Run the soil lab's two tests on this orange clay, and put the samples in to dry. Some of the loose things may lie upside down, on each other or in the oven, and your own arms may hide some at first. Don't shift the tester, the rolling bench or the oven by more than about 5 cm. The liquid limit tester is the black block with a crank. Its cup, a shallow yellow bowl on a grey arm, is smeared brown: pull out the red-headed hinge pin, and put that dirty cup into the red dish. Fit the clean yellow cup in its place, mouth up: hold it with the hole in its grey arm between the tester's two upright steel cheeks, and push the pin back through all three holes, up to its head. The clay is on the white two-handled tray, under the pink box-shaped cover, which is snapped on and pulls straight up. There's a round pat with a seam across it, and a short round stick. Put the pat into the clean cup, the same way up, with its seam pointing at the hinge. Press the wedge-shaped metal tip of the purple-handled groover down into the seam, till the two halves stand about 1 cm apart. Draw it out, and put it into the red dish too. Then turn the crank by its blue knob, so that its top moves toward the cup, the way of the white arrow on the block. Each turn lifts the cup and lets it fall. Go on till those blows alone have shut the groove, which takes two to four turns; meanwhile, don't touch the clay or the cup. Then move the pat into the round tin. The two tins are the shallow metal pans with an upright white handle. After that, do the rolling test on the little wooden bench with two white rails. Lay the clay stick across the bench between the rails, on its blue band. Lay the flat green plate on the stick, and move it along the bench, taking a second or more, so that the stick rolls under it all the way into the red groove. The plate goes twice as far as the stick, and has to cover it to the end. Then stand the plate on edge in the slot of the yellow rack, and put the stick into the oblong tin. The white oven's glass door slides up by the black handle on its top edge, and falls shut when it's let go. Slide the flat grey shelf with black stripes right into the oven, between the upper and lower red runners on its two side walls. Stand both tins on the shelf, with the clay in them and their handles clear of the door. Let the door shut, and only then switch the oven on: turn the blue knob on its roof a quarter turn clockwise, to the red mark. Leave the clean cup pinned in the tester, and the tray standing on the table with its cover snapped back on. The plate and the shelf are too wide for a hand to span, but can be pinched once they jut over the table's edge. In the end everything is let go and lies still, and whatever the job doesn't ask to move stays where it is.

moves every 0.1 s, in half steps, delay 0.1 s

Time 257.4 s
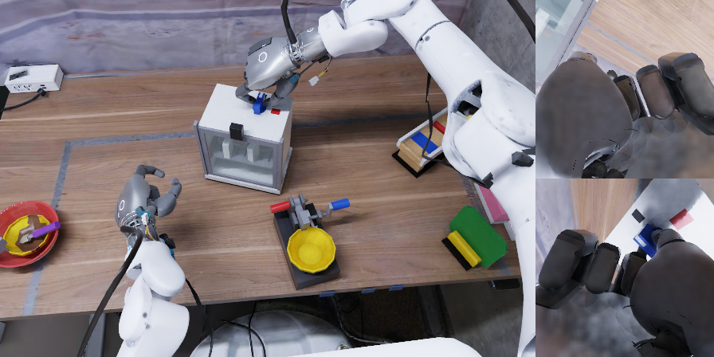C557 R496663406489597521596516477012e571596330 L447679368537558573411501545023e435665224

Re496486502
hold
hold
hold
R500500502496520502491
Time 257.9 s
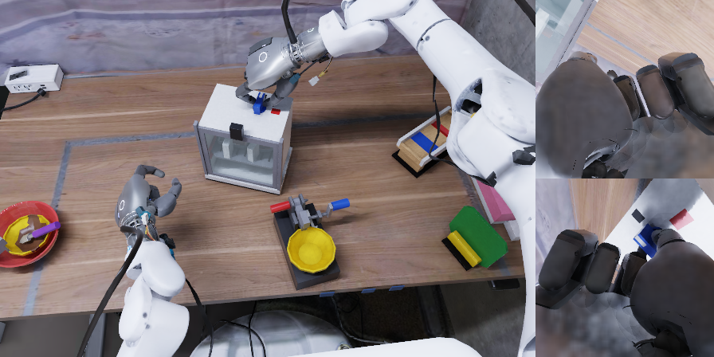C557 R496663406489597521596516477012e575598329 L447679368537558573411501545023e435665224

R500500502494540501491
R498500500491550507491e603580461
R497500494493550507491
R497500494493548507491
R497500494493548507491
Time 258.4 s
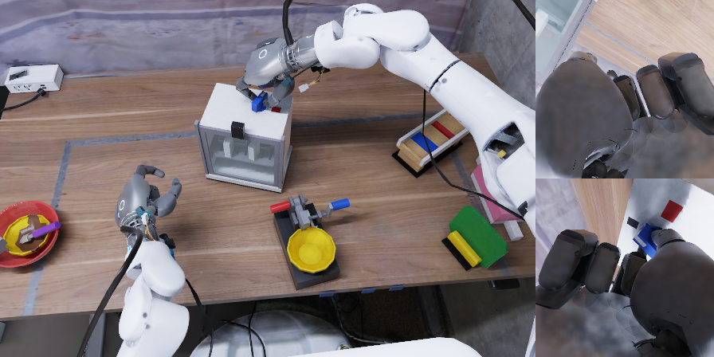C557 R496663407495598519579516440012e590610323 L447679368537558573411501545023e435665224

R496500496495548508491
R494500495495548508491
R494498495495548508491
R494498497495548510491
R494498497497548510491
